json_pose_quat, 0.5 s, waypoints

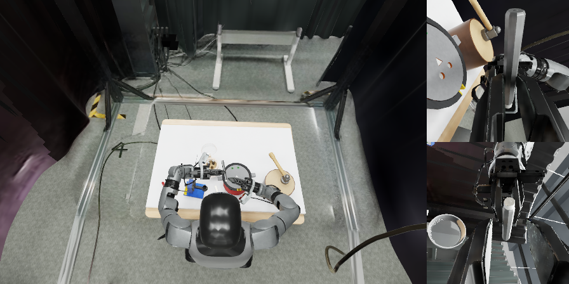R 268 -47 212, 22 95 22, -39 -12 91, 30. L 294 -9 230, 9 -99 -13, -40 -16 90, 12. Camera -124 22 1224, 50 1 -87, 2 -100 0
{"right": {"position": [0.268, -0.047, 0.212], "rotation": [0.226, -0.038, 0.623, 0.748], "gripper": 0.030}, "left": {"position": [0.294, -0.009, 0.230], "rotation": [0.637, 0.742, -0.123, 0.168], "gripper": 0.012}}

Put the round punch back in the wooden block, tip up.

{"right": {"position": [0.269, -0.041, 0.219], "rotation": [0.224, -0.042, 0.616, 0.754], "gripper": 0.028}, "left": {"position": [0.301, -0.005, 0.242], "rotation": [0.645, 0.730, -0.120, 0.190], "gripper": 0.000}}
